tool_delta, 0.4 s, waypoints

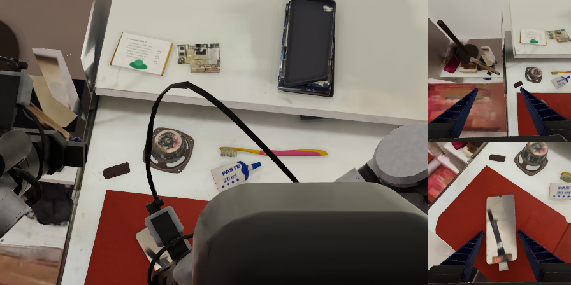R -53 1056 328, -26 86 43, 86 0 52, 81. L -249 917 480, 6 74 67, 100 0 -9, 98. Camera 1071, 0 89 46, 100 0 0

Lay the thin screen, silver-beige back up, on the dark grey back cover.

R498502501500499500490 L500500500500500500501
